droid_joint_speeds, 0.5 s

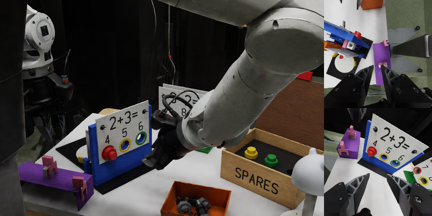R joints -50 -25 -3 -89 18 -19 11, 342 -166 108, 32 71 -63, 93 -11 34, 44. L joints 8 -54 33 -113 -51 49 -12, 268 54 153, -2 -17 -99, -100 8 0, 19. Camera -434 -465 611, 86 30 -42, 33 -94 0

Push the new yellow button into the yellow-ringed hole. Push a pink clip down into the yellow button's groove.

[0.07, 0.04, 0.13, 0.06, -0.62, -0.06, 0.12, 0.44, 0.05, -0.01, 0.06, -0.10, -0.37, 0.16, 0.50, 0.76]
